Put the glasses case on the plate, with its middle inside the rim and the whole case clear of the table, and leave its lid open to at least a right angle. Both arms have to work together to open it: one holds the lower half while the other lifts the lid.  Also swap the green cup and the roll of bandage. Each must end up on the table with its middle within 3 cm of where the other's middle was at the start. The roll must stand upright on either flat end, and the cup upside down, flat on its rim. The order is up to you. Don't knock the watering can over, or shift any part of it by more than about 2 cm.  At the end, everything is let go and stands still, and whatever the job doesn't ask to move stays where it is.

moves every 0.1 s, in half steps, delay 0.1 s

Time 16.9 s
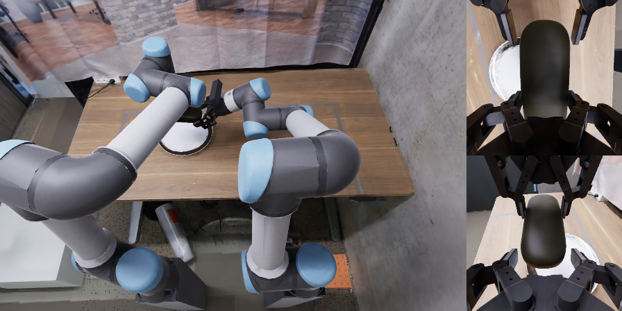C559 R459706420418557509511500599074 L440703422500600500489500401065

R502500499500500500490
R502498499500500500490
R502498499500500500492
R503496500500500500460
R503496500500500500460
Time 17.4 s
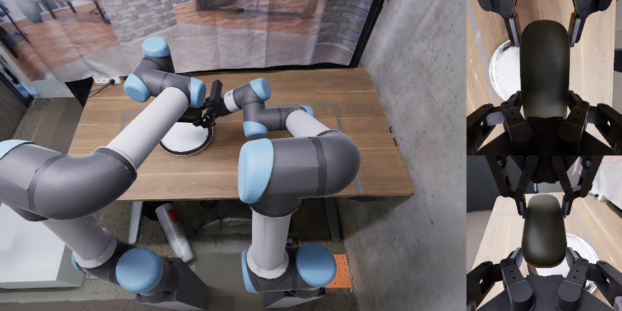C559 R459707420418557509511500599062 L440703422500600500489500401065

R503496500500500500460
R503496500500500500460
R503500500493500501460 L498496501509500498490
R502502499484500503460 L498494501519500498490
R500506497470500504490 L498490501535500495490
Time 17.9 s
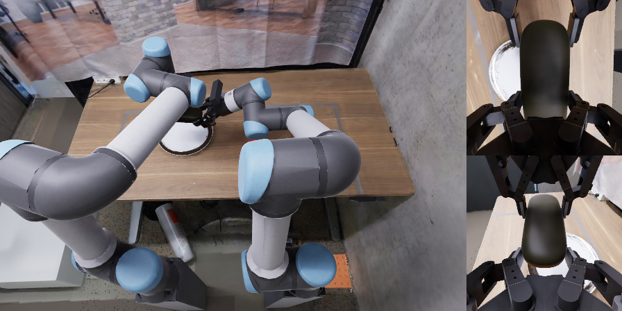C559 R460706419418557508511502599060 L441703422500600501489501401065

R499510496458500505490 L497486500547500495490
R499514496450500505490 L497484500555500494490
R498516494447500507490 L497484497559500494490
R498512494455500505490 L497486497550500495490
R498512494457500507460 L496488495547500495490
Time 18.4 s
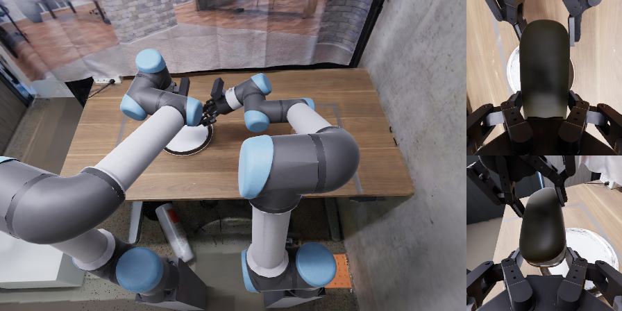C559 R460708418417556495511524596063 L441701422503597526489526404065

R498510494458500505460 L496488495545500495490
R498510494461500506460 L497490493543500496490
R499510496463500505460 L497490493540500496490
R499508496464500503490 L497492493539500497490
R497508497467500504490 L497494493536500497490
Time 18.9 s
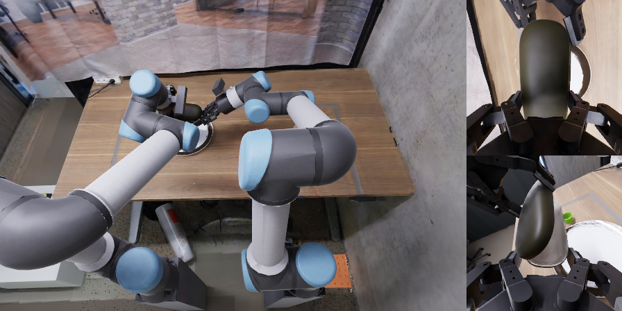C559 R460709417416552484510544589065 L440699421506588547490547412064

R499506498470500504490 L497496493533500496490
R497504500477500503460 L499500493524500498490
R497504500478500505460 L501500492523500497490
R496504498478500505460 L501500492522500498490
R496504498477502503490 L501500492523500497490
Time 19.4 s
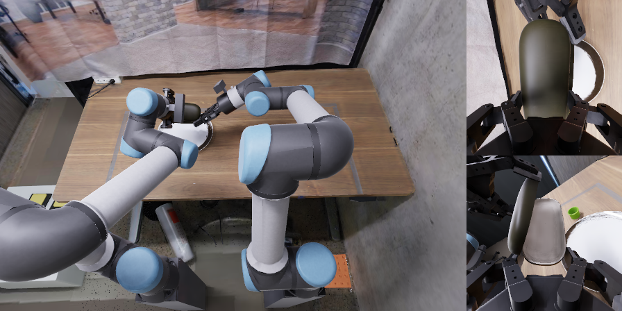C559 R460710416415548477509556582060 L440698420507580560491560421064

R497504497477502503490 L501500492524500498490
R497504497477502503490 L501500492526500497490
R497502500481500502490 L501500492519500498490
R497502500481500502490 L501500492519500498490
R497502500481500502490 L501500492519502498490
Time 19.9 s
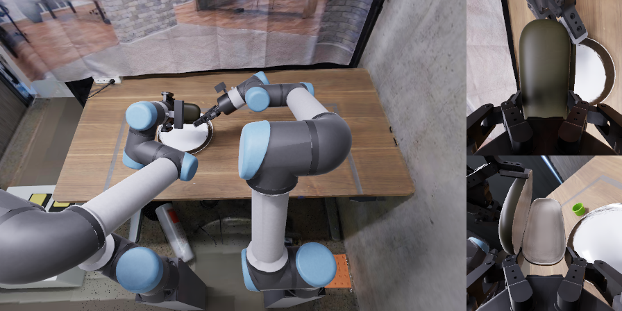C559 R460711415415544472509565575060 L440697420508572569492570429064

R497504500480500504490 L502500490522502498490
R497504500478500505490 L502500490522502498490
R497504500484500503490 L502502493517502499490
R498504501488500502490 L502504493512502498490
R500502503493500501490 L503506495507502499490
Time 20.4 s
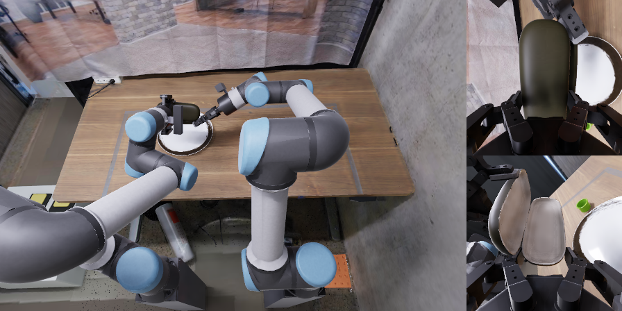C559 R459711415414540468507572569060 L439696419509564576493577437064

R498502504 L503508495
R498502504 L503508497
R498502504 L503508497
R499502506 L503510497
R499502506 L503510497
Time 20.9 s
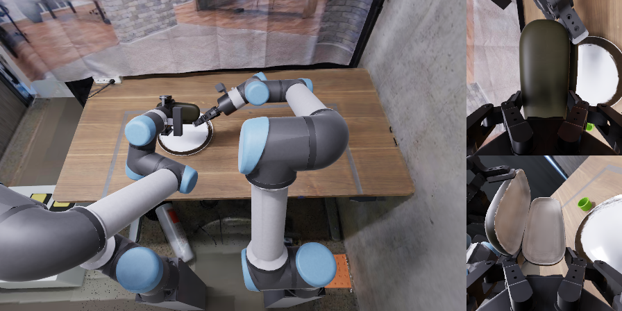C559 R459711415414539467507573568060 L439696419509562578493578438064

R498502504 L503510497
R498502504 L503510497
R498502504 L503510497
R498502504 L503510497
R498502504 L503510497
R498502504 L503508497498500501521
R498502504 L503508497498500501521
R498502504 L503508497498500501521
R498502504 L502508496498500501521
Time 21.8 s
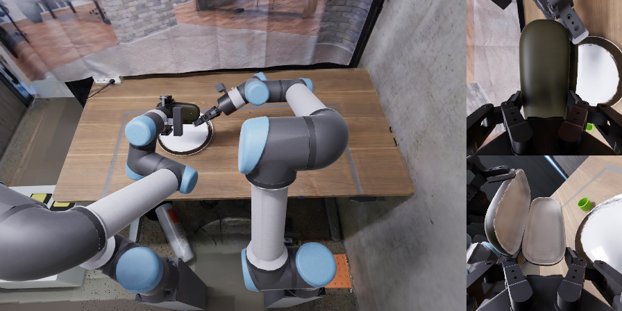C559 R459711415414539467507573568060 L440696419509562578493578438066

R498502504 L502508496498500501519
R498502504 L502508496
R500502503 L500506497
L500504497
hold
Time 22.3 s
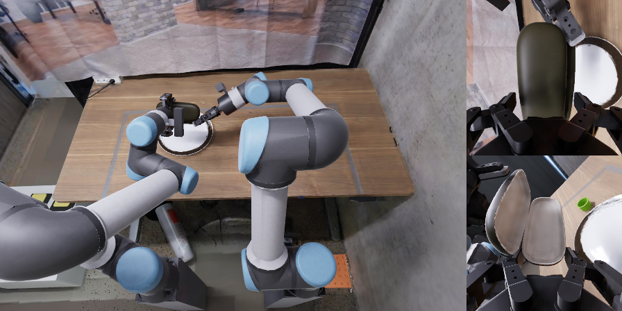C559 R459711415414539467507574567060 L440697419509562578493578438085

hold
hold
hold
L498480481
L493450444
L490438424
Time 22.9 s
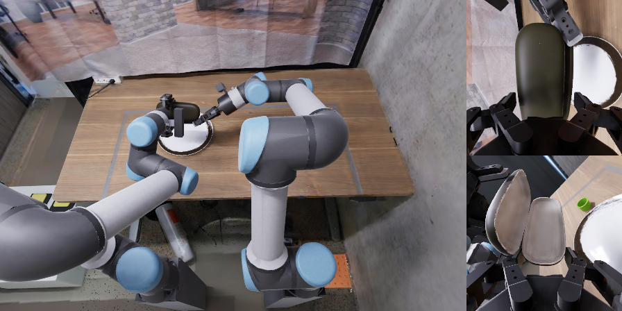C559 R459711415414539467507574567060 L440696417508563577493578438085

L492446432
L494464451
L496480473
L499490486
L499496493
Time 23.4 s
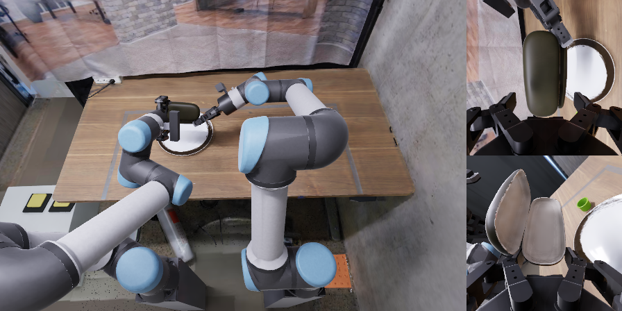C559 R459711415414539467507574567060 L439689409508563578493578438085

L500498497
hold
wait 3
R498510510508498501490
R490538536525488503490
R480578570551474503490
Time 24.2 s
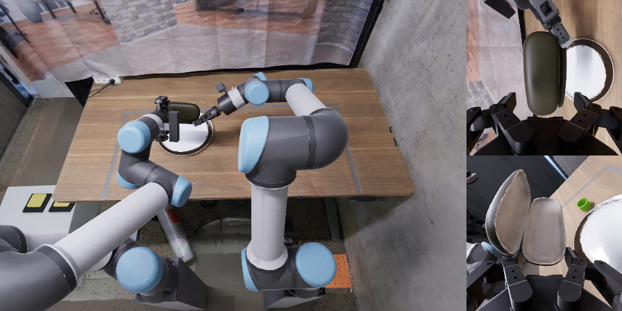C559 R459712416414539467507572569060 L439689409508563578493578438085

R467626609578458504490
R456668640599444505490
R448698655612434505490
R457662625589446502490
R456664618588446504490
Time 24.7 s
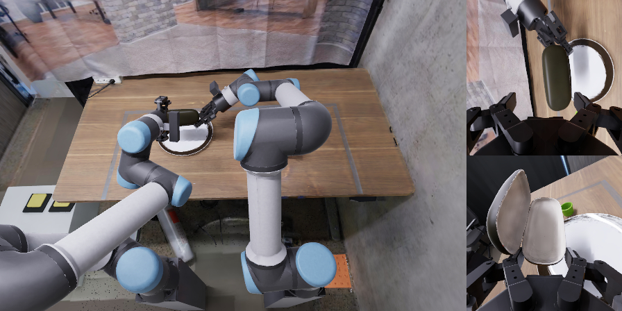C559 R454733433421552467485535592060 L439689409508563578493578438085

R458650604577452503490
R465628584564460503490
R474592560545472502490
R483560537527482501490
R491534520514490502490
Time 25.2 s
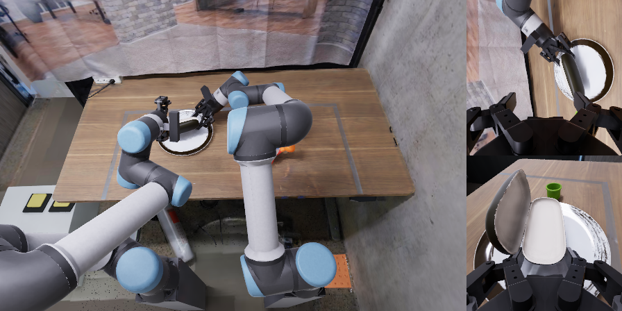C559 R449751446427562471465503594060 L439689409508563578493578438085

R495518509507496499490
R497510505
R497506503
R498504501
hold
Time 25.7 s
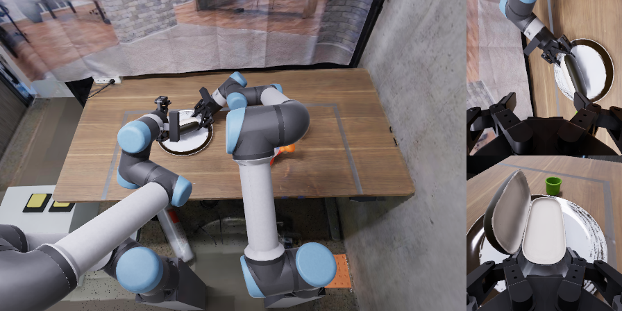C559 R448753447428563472463500593060 L439689409508563578493578438085

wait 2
R500512500
R500524500
R500522500498500501514
R500518500498500501512
R500510500498500501512
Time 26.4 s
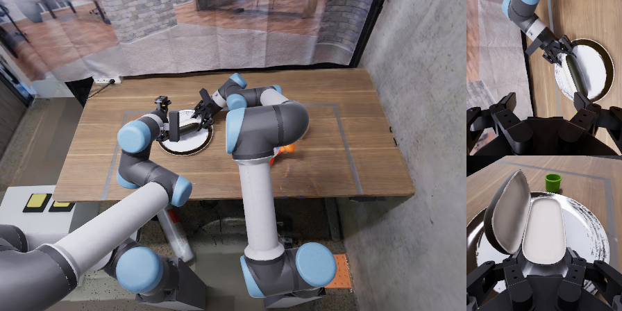C559 R448756447428563471463500593060 L439689409508563578493578438085

R500504500500500500512
R500502500500500500512
hold
hold
hold
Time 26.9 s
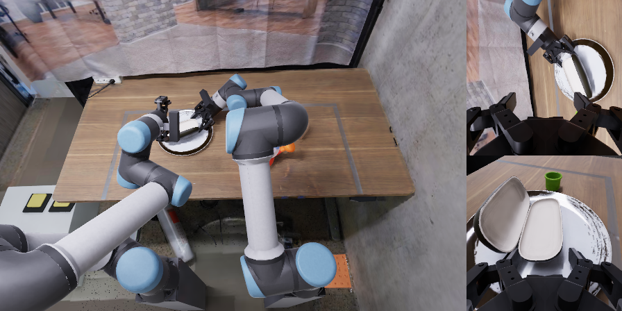C559 R448757447428563471463501593071 L439689409508563578493578438085

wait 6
R511496504
R522494508
R529492510
R534488514
R535486515
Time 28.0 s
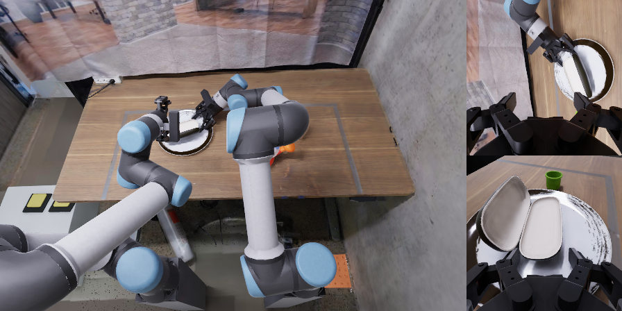C559 R450757448428563471463501593071 L439689409508563578493578438085

R530486515
R527476514501500502513
R524468514501500502513
R523458512501500502513
R523452512503500500513
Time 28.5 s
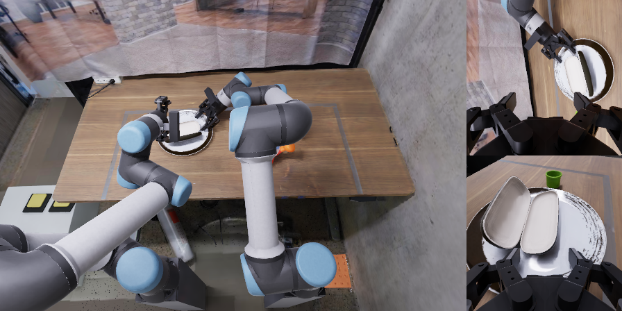C559 R454755449428563471463501593080 L439689409508563578493578438085

R523450512502500499505
R522452511
R518462509
R512472508
R508480507
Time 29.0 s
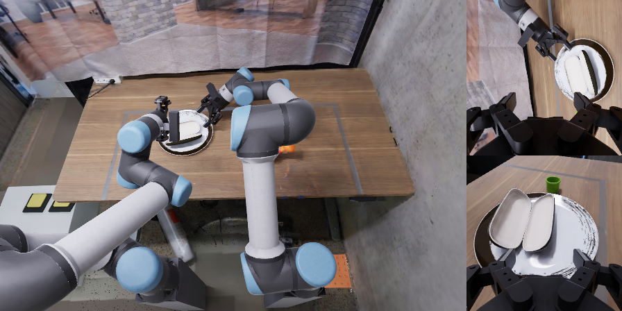C559 R457749450428563471463501593084 L439689409508563578493578438085

R507486505
R505490506
R504490505
R504492505
R503494503
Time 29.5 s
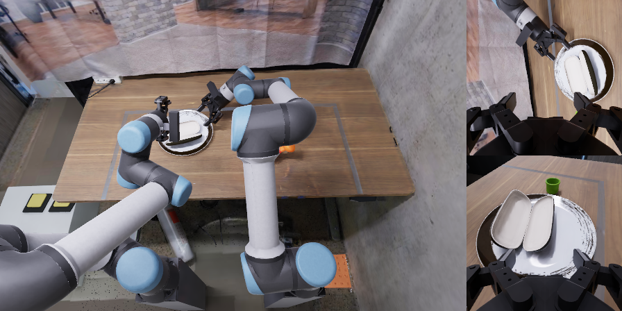C559 R457748450428563471463501593084 L439689409508563578493578438085

R501496502
hold
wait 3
L498502501497500503500
L495508509493504508500
L491516520490508516500
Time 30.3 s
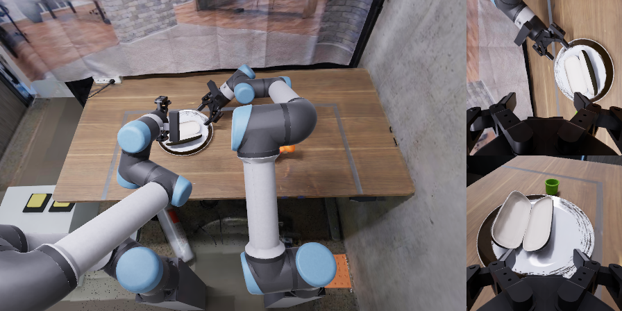C559 R457747451428563471463500593084 L439689409508563577492578437085

L484530534484512525500
L474544547476518534500
L464558557470526542500
L453572566462532549500
L441586573455538552500
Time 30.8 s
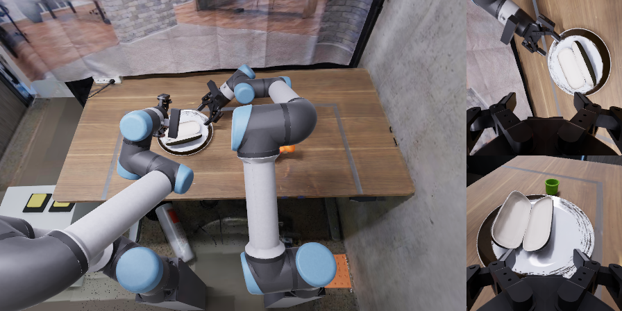C559 R457747451428563471463500593084 L435695415504572569474568431085

L429598578450544553500
L418610577445548550500
L407620573441552545500
L396626566437556540500
L390630558437558533500
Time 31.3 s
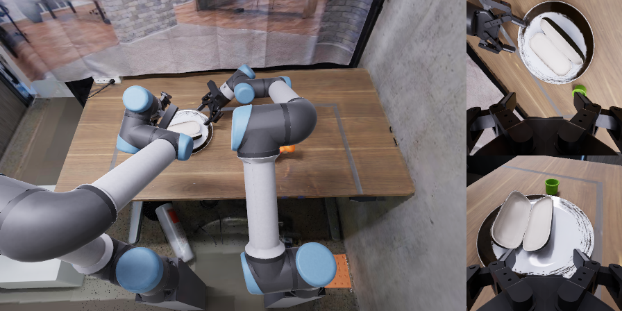C559 R457747451428563471463500593084 L424710426496588547443537427085

L387630548438558525500
L386628538439556516500
L389624528444554510500
L394616519448550503500
L402606512455544498500
